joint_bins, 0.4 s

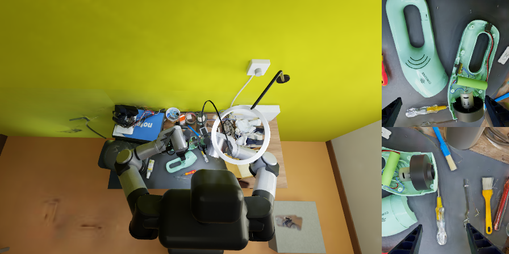R joints -60 -35 50 -111 -48 95 -38, 383 -48 168, 32 13 -94, 38 -93 1, 51. L joints -58 43 -46 -110 65 102 -87, 344 113 169, 3 4 -100, 95 30 4, 94. Camera 61 57 1308, 36 -1 -93, 2 -100 1

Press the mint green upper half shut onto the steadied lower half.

119 121 139 128 120 118 136 124 119 137 112 128 141 110 103 232
